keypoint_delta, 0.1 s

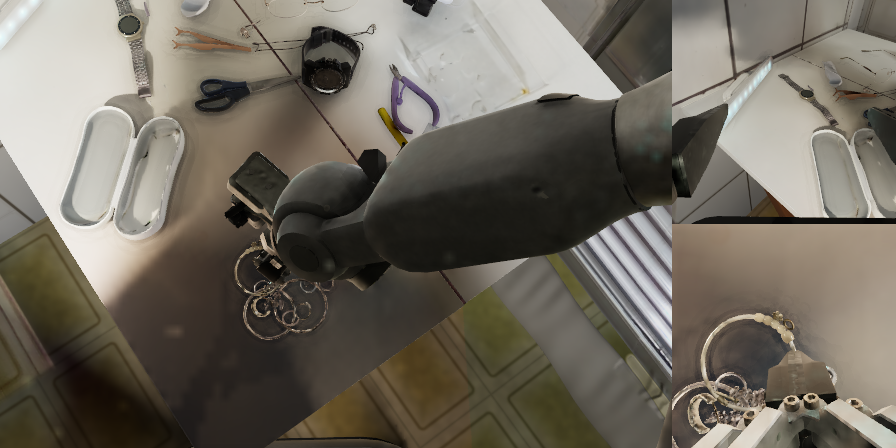R -23 857 208, -18 97 14, 60 0 80, 3. L -342 666 253, 23 29 93, 97 -3 -23, 88. Camera 866, 6 96 28, 100 -6 0

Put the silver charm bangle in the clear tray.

R500500500502500503497500496
